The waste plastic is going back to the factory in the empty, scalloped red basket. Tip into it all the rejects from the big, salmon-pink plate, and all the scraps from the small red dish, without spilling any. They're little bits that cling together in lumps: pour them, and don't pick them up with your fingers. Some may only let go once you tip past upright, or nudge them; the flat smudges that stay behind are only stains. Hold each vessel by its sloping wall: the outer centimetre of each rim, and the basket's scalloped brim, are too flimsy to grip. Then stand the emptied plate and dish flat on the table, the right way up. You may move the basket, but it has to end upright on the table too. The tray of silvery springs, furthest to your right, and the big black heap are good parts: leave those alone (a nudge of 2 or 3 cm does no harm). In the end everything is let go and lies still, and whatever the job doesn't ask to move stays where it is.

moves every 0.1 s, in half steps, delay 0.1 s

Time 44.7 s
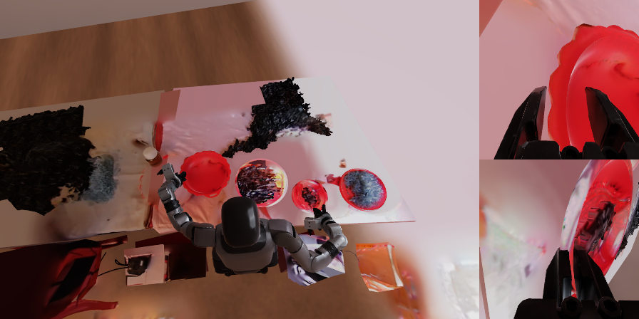C562 R579793342481569570482427566003e565757278 L419787382511568573591464521036e432761314

R393420557505466503498 L455434450507508523500
R393420555503464504498 L452434446508510525500
R392422553503462506498 L452432444510510531500
R392424551503460506498 L450430446513510533500
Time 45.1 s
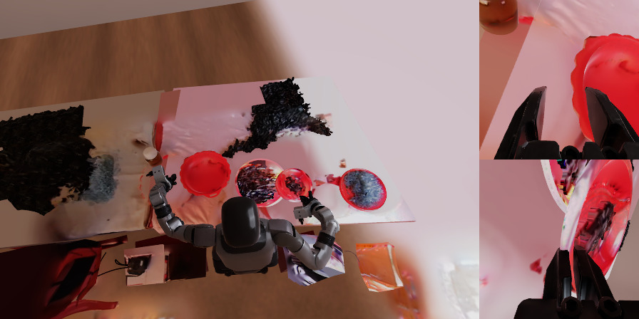C562 R562780352466568565468427560003e569754282 L410775373504567575596477516036e425756306

R392426549501462506498 L448426449515512534500e469456424
R393428547501462504498 L444420449517512536500e475450423
R395430545499464504498 L444420449517512534500
R397432545497466505498 L445414451521510533500
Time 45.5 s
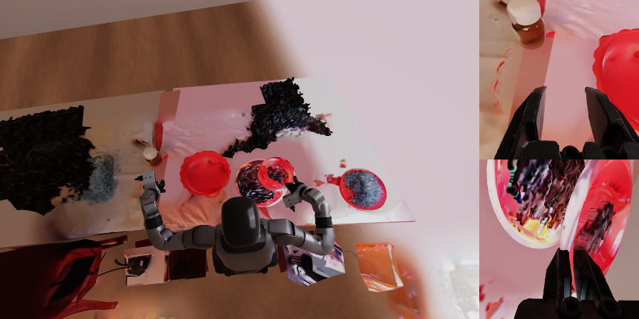C562 R543766362451567555454426549003e575749296 L401764363496563578600497508036e420748293

R399434544497470505498 L437410450519508536500
R401436546495474505498 L432412447517506536500
R417450540493482505498 L437420450514502528500
R432460534492488503498 L441432454511498523500
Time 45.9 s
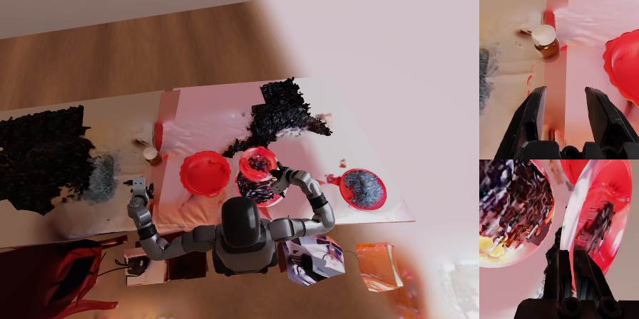C562 R527754369441566546446425538003e576742313 L394753355493556583599512500036e419743285

R464482519494494501498 L459456469506498513500
R486490512 L473478482503496508500
R499496506 L482492490501496504500
R497488506 L485498492500494502500
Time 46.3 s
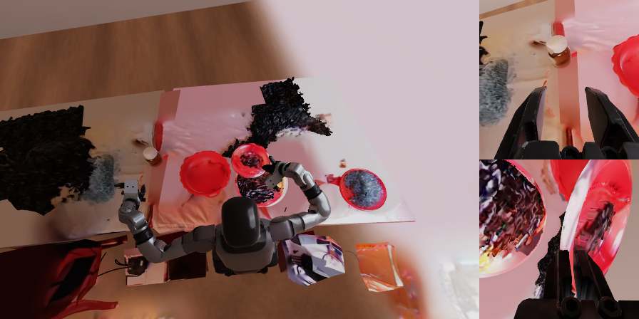C562 R519751373439569539443427539003e573739323 L388745350490550586598520499036e419740282

R497484506 L484500490498494502500
R497484506505502503498 L485498492498494502500
R497486506 L487500492
R499490504 L494498497
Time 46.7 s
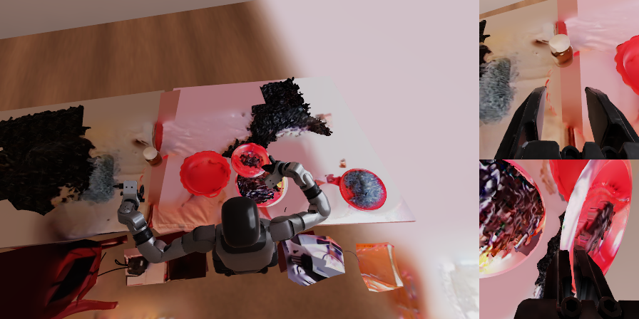C562 R518750373438568539444427539003e573739324 L387744350488551585598521501036e419740282

R498492502
R500496500
hold
hold
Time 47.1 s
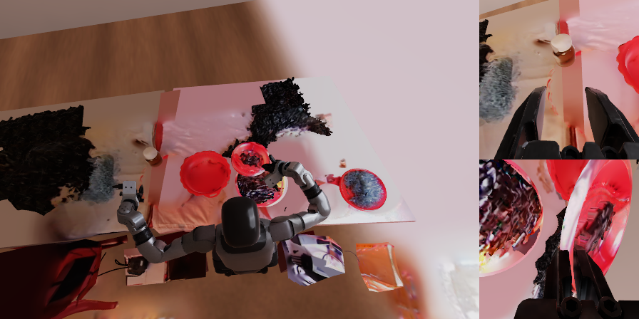C562 R518749374438568540444426538003e573739324 L386744349487551585598521502036e419739282

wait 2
R496506503498500500498e498504502
R485522506493502505498e491514509
R465544511483506510498e480530519
R444566516476510513498e468542529
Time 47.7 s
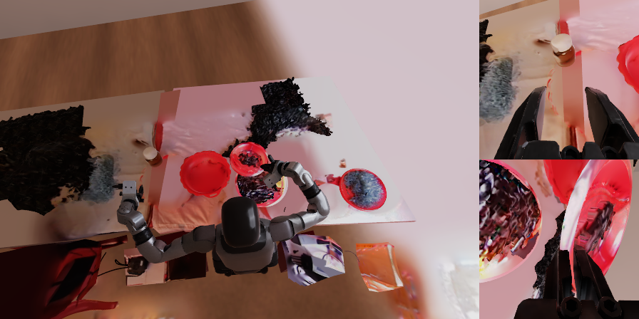C562 R516751374436566538447425540003e571741325 L386744349487551585598521502036e419739282

R421582513469510512498e455550537
R400596504469508508498e441554541
R381602488470504504498e427556540
R367598470474500500498e416552536
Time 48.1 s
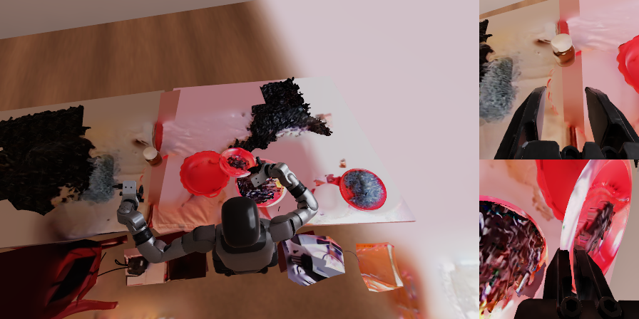C562 R503762375431566530456429554003e564749330 L386744349487551585598521502036e419739282

R358588451481496495498e406544533
R358574435491494491498e401536526
R364558422501490490498e400528518
R377542416509488491498e404520509
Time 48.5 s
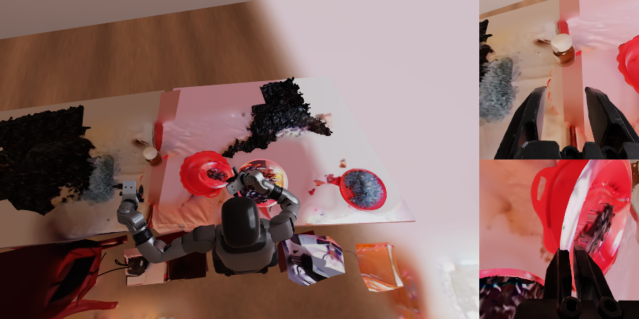C562 R474778365429569517455437563003e546758336 L386744349487551585598521502036e419739282

R396526420517488494498e414512504
R415512427520488497498e427506498
R437504442518490499498e443502496
R460498461514492500498e463500497
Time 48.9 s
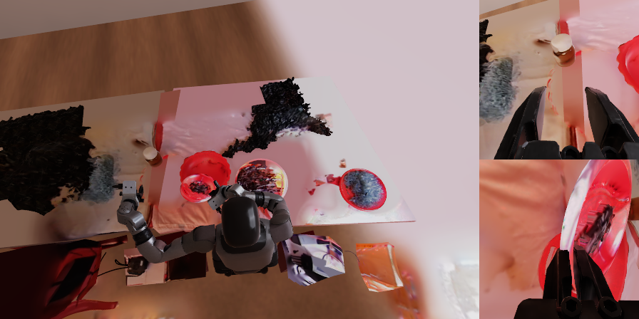C562 R456782351430570516449435557003e532761337 L386744349487551585598521502036e419739282

R479496481510496501498e482500499
R489494491508496501498
R491494495506496501498
R491492495504496501498
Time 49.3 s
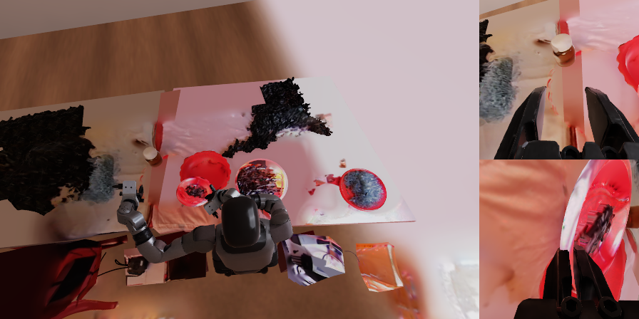C562 R453783348431570518448434554003e528761337 L386744349487551585598521502036e419739282

R491492493505496503498
R491490491505496503498
R493492493504496501498
R497496494
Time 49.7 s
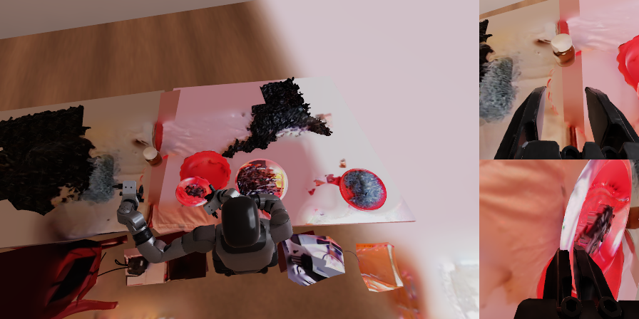C562 R452783348430569518448433553003e528761337 L386744349487551585598521502036e419739282

hold
hold
hold
hold
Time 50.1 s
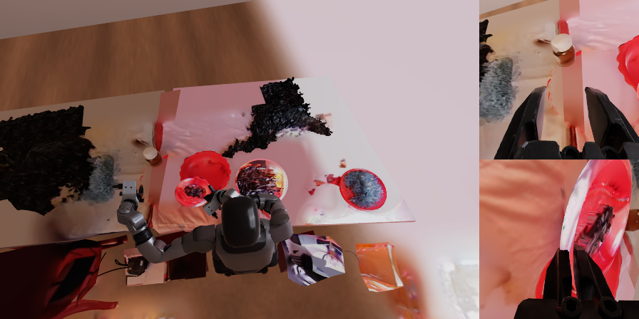C562 R452782347430569518447433552003e528761337 L386744349487551585598521502036e419739282

R500494502485500508498
R501488504472500514498
R503484506458502518498
R503482508456502518498
R505482507456500520498
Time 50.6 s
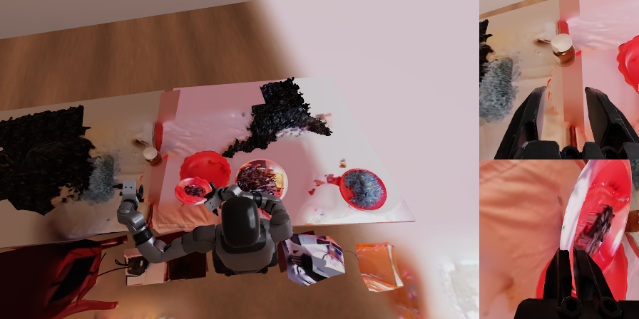C562 R452780348425566508452438562003e529761336 L386744349487551585598521502036e419739282

R505484509454500520498
R506484511454500520498
R506484511454500520498
R506482511456498520498
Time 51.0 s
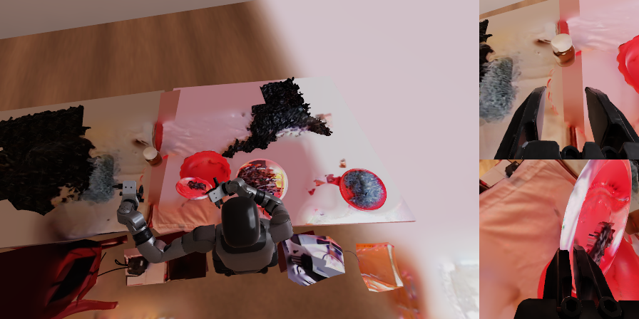C562 R453778351418557494459450576003e531763335 L386744349487551585598521502036e419739282

R506482511458498520498
R506480511460498520498
R508480511460498520498
R508482511460498520498
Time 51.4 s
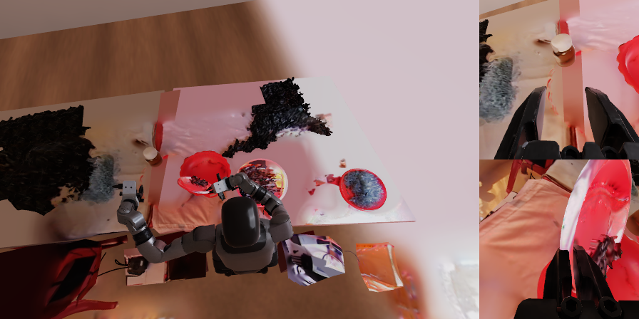C562 R454776354413546482464465586003e531763335 L386744349487551585598521502036e419739282

R508482513460498520498
R506482515460498520498
R506482517460498520498
R508480517462498519498
